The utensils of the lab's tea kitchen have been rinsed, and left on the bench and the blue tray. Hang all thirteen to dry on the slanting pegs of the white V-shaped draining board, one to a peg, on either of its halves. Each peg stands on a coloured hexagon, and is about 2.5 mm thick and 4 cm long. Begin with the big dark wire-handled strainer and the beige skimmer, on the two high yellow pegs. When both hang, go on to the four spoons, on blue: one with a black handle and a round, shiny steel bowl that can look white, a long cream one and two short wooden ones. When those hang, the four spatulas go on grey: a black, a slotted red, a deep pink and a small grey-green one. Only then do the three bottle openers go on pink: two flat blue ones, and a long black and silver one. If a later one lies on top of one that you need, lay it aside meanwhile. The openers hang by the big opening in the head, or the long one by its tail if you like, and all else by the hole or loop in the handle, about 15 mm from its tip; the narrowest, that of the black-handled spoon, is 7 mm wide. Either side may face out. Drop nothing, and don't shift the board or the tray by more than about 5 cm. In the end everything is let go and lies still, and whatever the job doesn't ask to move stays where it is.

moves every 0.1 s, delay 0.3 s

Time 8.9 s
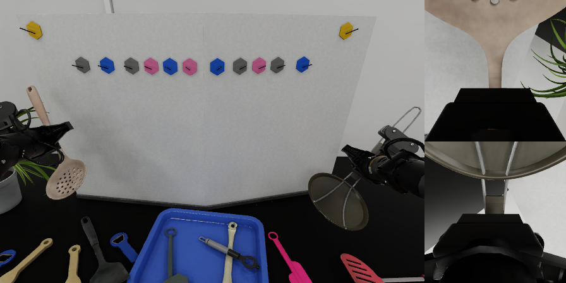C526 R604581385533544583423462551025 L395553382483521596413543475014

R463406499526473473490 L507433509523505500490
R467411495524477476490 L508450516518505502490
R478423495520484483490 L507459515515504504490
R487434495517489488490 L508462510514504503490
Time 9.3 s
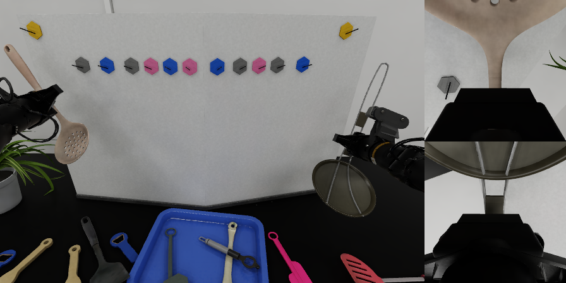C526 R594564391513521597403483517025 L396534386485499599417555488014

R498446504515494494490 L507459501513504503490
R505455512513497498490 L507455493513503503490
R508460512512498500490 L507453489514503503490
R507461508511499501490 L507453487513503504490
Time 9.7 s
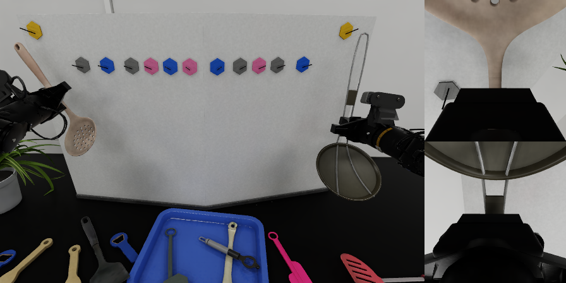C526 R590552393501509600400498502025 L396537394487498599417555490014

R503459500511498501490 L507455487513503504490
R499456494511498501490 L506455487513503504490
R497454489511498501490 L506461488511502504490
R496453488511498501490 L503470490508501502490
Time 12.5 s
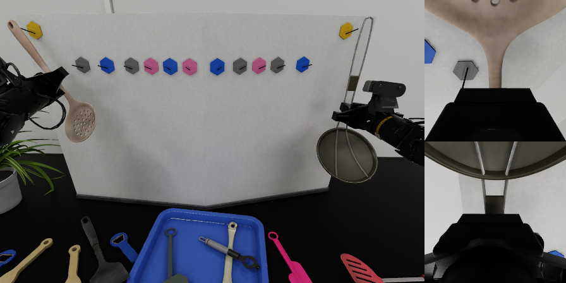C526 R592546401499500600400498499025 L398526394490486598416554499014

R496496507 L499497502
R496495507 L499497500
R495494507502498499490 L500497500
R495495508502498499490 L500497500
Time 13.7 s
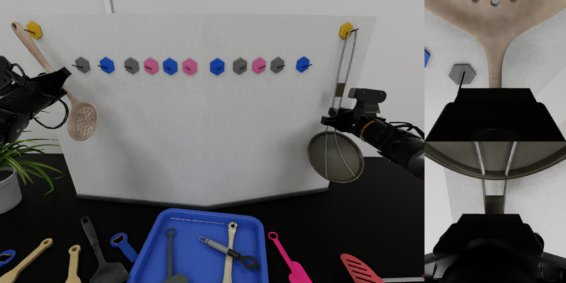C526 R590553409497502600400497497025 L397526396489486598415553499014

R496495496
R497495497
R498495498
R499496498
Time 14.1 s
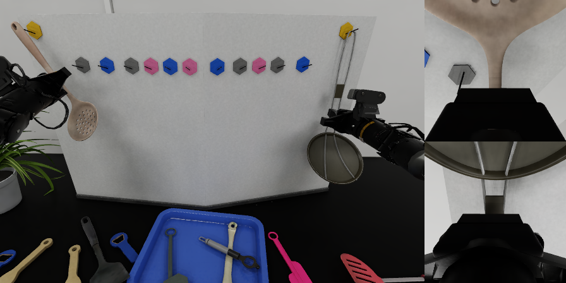C526 R589553408497502600400497497025 L397526396489486598416554499014

R499497498
R500497499
hold
hold
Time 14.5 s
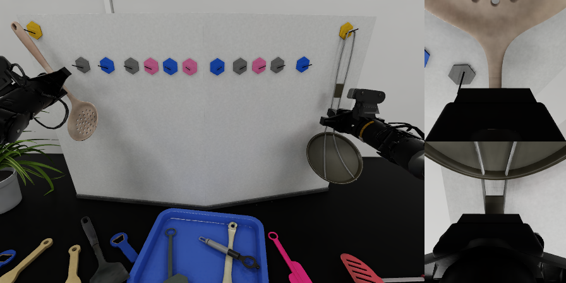C526 R589552408497502600400497497025 L397526396489486598416554499014

hold
R499498498 L501500500
R497497496 L502500501
R498500497
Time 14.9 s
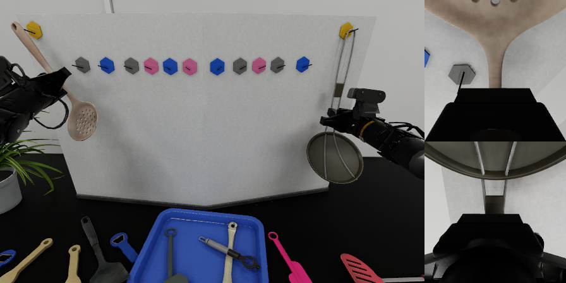C526 R589552408497502600400497497025 L397526396489486598416554499014

R499503499499500500490
R500504500
R500504501
R500504501499500500515
R500504500499500500515
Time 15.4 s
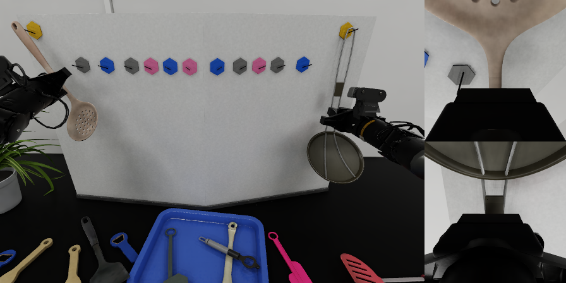C526 R588551407496502600400498496025 L397526396489486598415553498014

R500504501499500500512
R500505501
R501506502
R501506502
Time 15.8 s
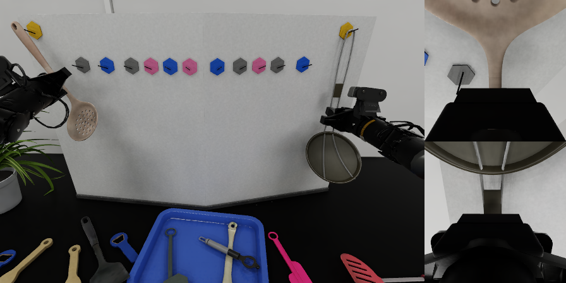C526 R588551407496502600400497496038 L397526396489486598415553498014

R502505496
R503505491 L500500501
R503504483 L500501502
R502500476 L500501503
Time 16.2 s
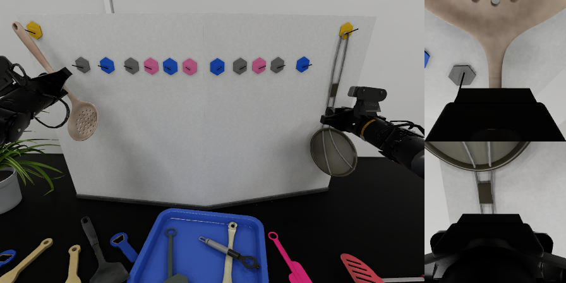C526 R588552406496503600400497496038 L398526396489486598415553498014

R497498478 L501501504
R490500483501499500500 L501501504
R474507488499498499500 L501501503
R460515489497497497500 L500500503501501500490
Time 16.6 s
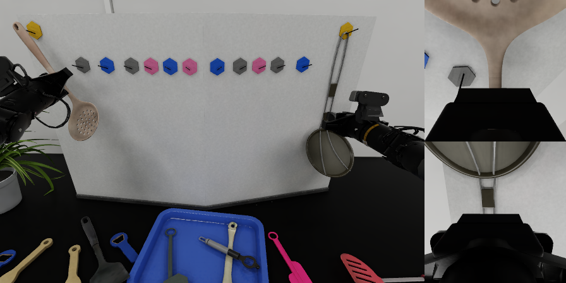C526 R587553400496504600400498496038 L398526397489486598415553499014

R444527490493497494500 L500500503
R437535489489498492500 L500500503
R437544490484499489500 L500498503
R440550491481499487500 L500498503
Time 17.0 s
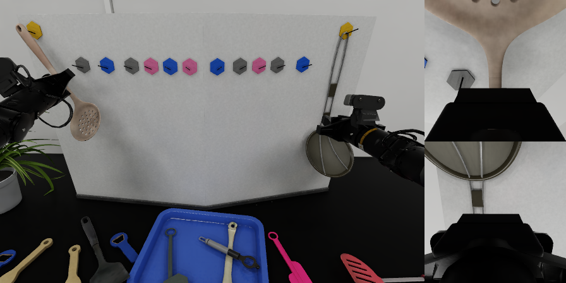C526 R574557395494509599400502494038 L398528399490486599416554499014

R444554490478497485500 L500497502
R446556489477496484500 L501497502
R447558487474492483500 L501498502
R446560486472489483500 L501498501
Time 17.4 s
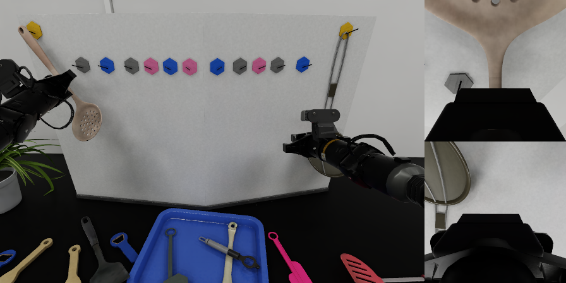C526 R553572391496531595401514491038 L398528400490486599416554499014

R445557483473485484500 L501498500
R446553481474483485500 L501497499
R446548478476480487500 L500496499
R446547476476479488500 L500496499
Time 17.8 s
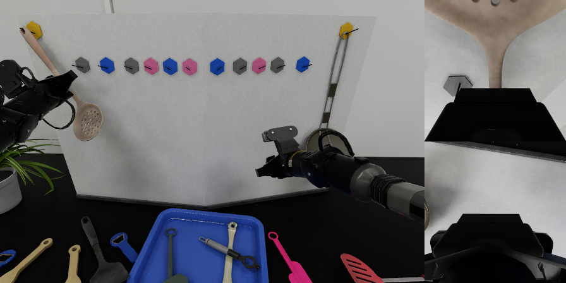C526 R538588384494558581405522477038 L398528401490486599416554499014

R446545472476477490500 L501496498
R447545469475475490500 L501497498
R451545466475473492500 L500497499
R454546463475473493500 L500497499
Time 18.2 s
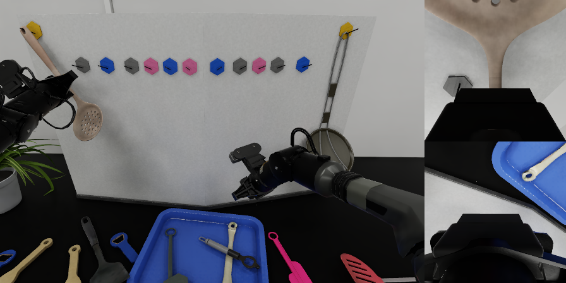C526 R517604374484583554418520446038 L398528401490486599416554499014

R464546465478476495500 L501497499
R473546469480480496500 L500498499
R486538478486487497500 L500498499
R495530485490492497500 L500498499
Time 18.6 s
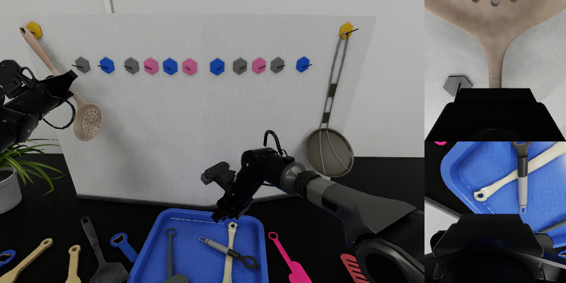C526 R504615363478593528435508424038 L398528401490486599416554499014

R500519492494496498500
R501512494496497498500
R502510495497498498500
R502508495497498499500
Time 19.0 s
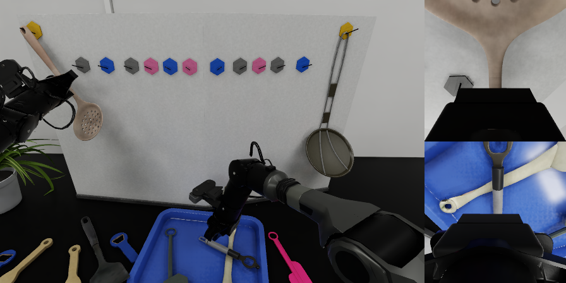C526 R500624359477596516444501417038 L398528401490486598416554499014

R502508496497499499500
R502508496497499499500
R502507496497499499500
R502506497
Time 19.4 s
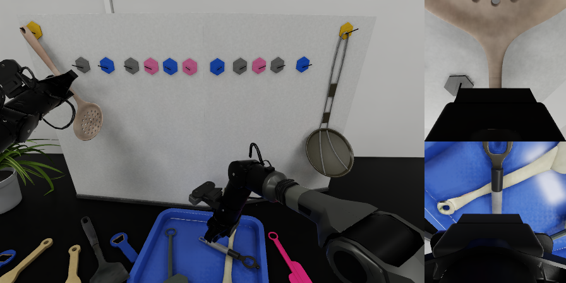C526 R500624358477596515445500417038 L398528401490486598416554499014

R502504498
R502502499
hold
hold
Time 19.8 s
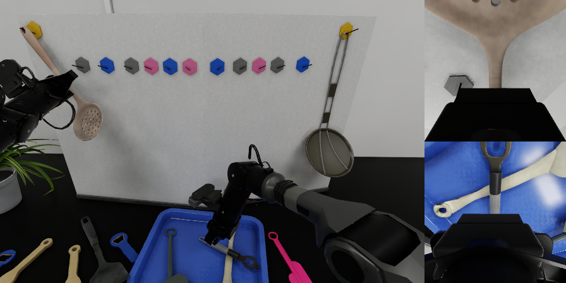C526 R500626358478597513446499416038 L398528401490486598416554499014

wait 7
L496502501501500503490
L492504502502500506490
L488508504502501510490
L484513506502502513490
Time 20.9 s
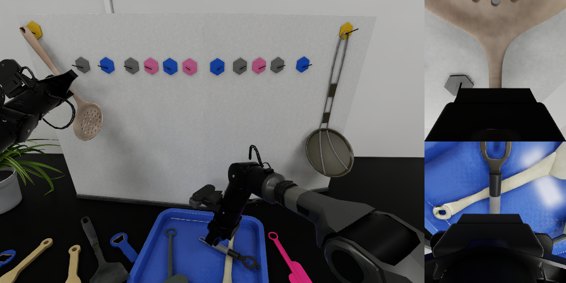C526 R500626357478597513445498416038 L398528401491485598415553500014

L483517508502503515490
L483520510501503516490
L480521510501503517490
L479520511501503517490
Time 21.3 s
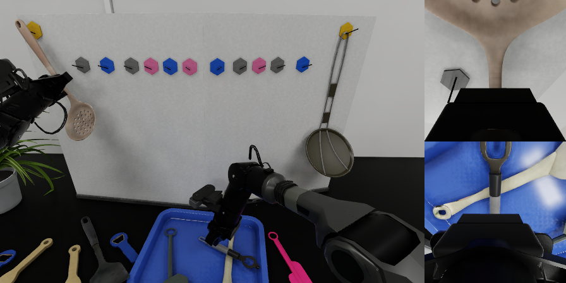C526 R500626357478597513445498416038 L393527401495478597409541504014

L477516511502502517490
L475512510503502516490
L476509509503501515490
L477507509503501514490
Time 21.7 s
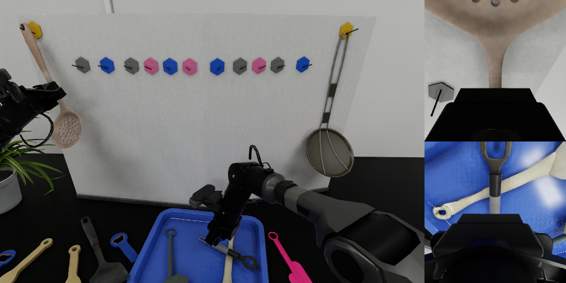C526 R500626357478597513445498416038 L387532403505475597403520510014

L483506508501500509490
L489506508500499503490
L494505507
L496504506500498497490
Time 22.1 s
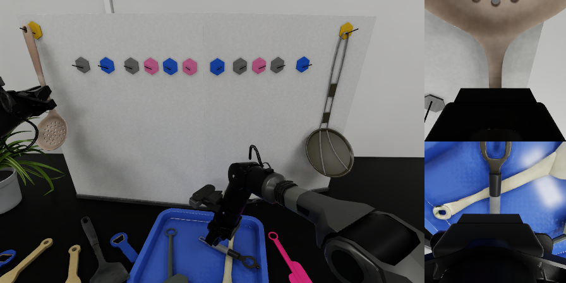C526 R500626357478597513445498416038 L380534405514473595401501515014

L496502505500497497490
L496502505500497497490
L496502505500497497514
L496502505500497497514
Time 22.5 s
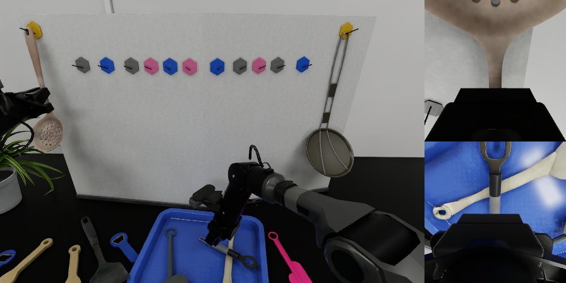C526 R500626357478597513445498416038 L380535405516473595401499516014

L496502504500497497511
L493503504499497496500
L489504503498496495500
L489505502498497496500
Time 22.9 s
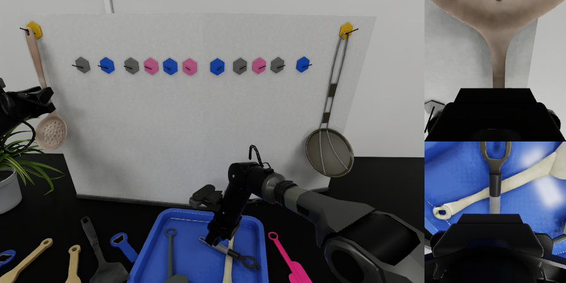C526 R500626357478597513445498416038 L382534406517472595402497517027

L492503501499498497500
L495504497
L496504494
L496505487
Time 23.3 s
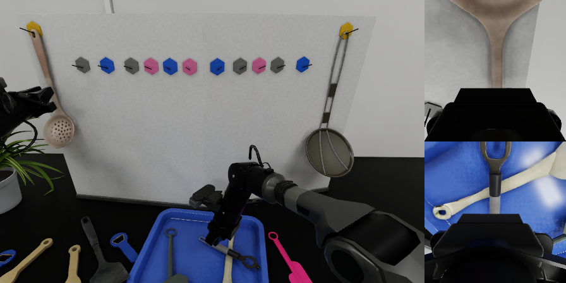C526 R500626357478597513445498416038 L380535407514473595401500514027

L498502479
L500499473501499503500
L502499470501499503500
L503510472496492505500
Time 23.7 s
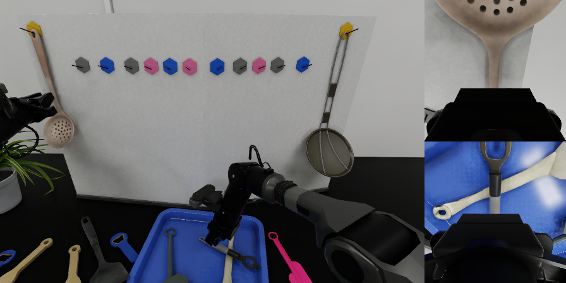C526 R500626357478597513445498416038 L379540405512476596401504513027

L502521475492486507500
L496536479485481510500
L491546482479478511500
L487554482474480512500
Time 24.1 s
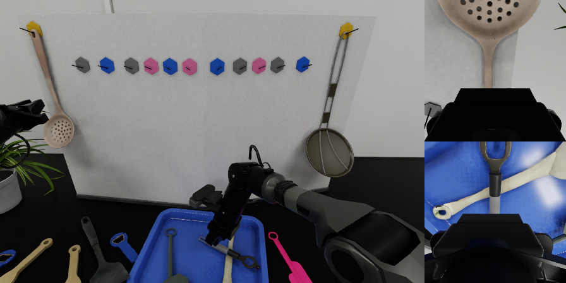C526 R500626357478597513445498416038 L376545395500484599400501500027

L485557481471482512500
L486558479470486512516
L487558478469490512516
L490557477468494510509
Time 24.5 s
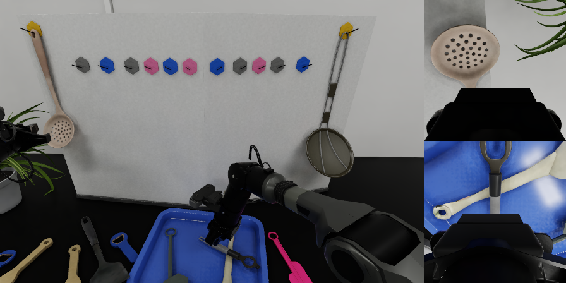C526 R500626357478597513445498416038 L370562389477510597403491478027

L492556476467497509500
L495556473465501507500
L496556471464503505500
L498554470464506503500
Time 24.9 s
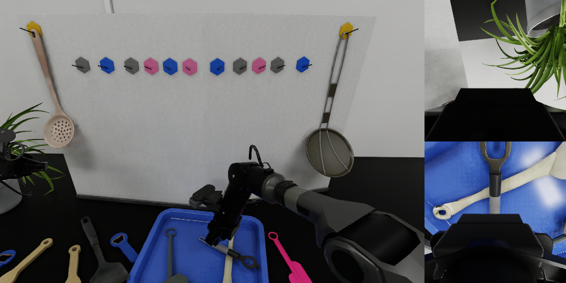C526 R500626357478597513445498416038 L365583379463544582407475472043

L497552470465508501500
L500552469465511497500
L502552468465513495500
L504550466465515491500
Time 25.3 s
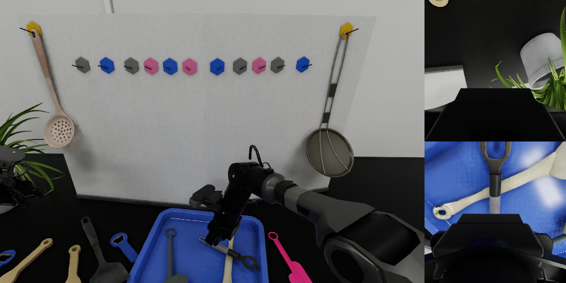C526 R500626357478597513445498416038 L367602366470577556405471490043

L506549465466517488500
L506545467471516487500
L505542469475514487500
L501535475481510492500
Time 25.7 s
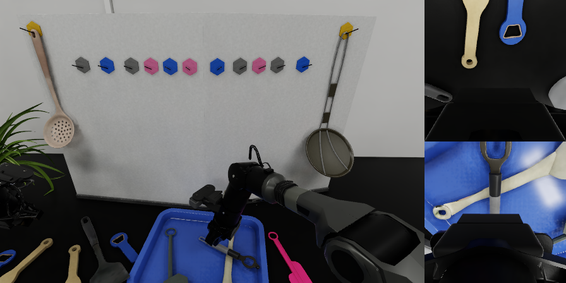C526 R500626357478597513445498416038 L371614357487594531402483510043

L499529480486506495500
L496521485490504499500
L495515488493502501500
L494511490494502502500
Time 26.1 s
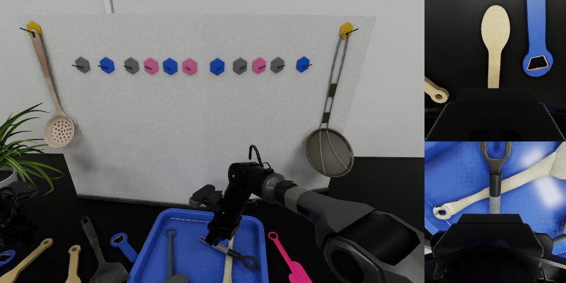C526 R500626357478597513445498416038 L373623351503599514403499523043

L494511490494502502500
L494511490494502502500
L494511490494502502500
L494509492495501502500
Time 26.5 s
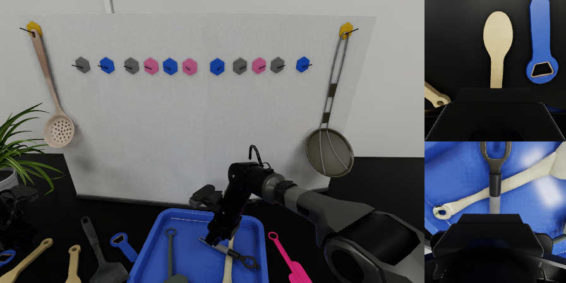C526 R500626357478597513445498416038 L374624350504599512403501524043

L495506493496501502500
L497503495
L498502497
L499501498
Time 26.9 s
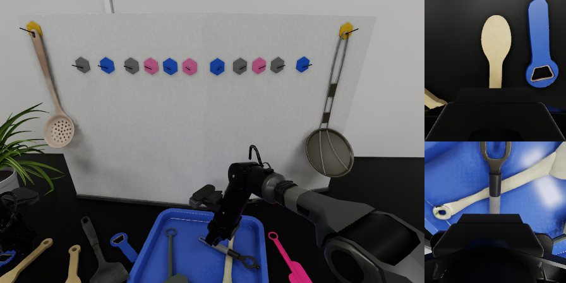C526 R500626357478597513445498416038 L373626349502600509403500525043

hold
hold
hold
R500507500 L501508500
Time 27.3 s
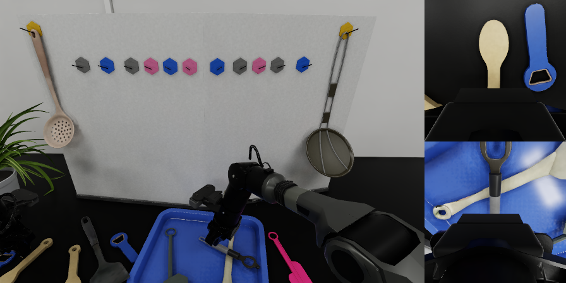C526 R500626357478597513445498416038 L372626348502600508403500525043

R500514501 L501514500
R500523502 L500524501
R499530504 L499530502
R498529504 L498527503
R499524504 L498521504
R499514504 L498511504
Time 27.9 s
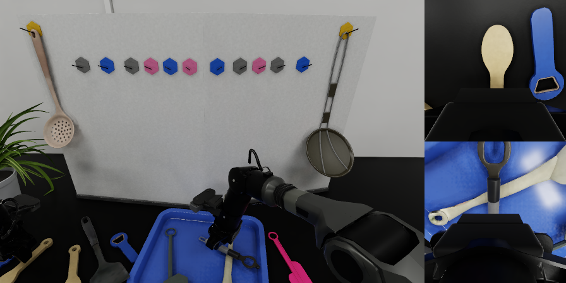C526 R501631356478597511446498416038 L373633347503600506403501525043

R498506504 L498505504
R499503504 L499501503
R499503503 L499500503
R499503503 L499500503
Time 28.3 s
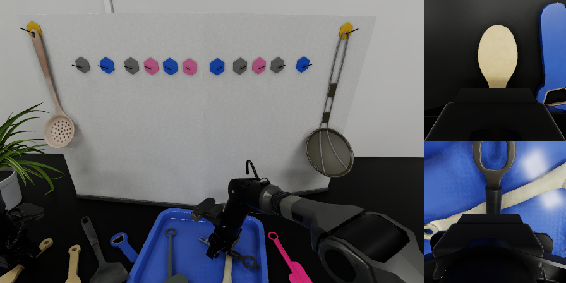C526 R501637356478597511446498416038 L373638347503600506403501526043

R499503503 L499500503
R499502503501501499461 L500500502502499500460
R499502502501500499461 L500500501501500500460
R500502500500500499475 L500500501501500499471
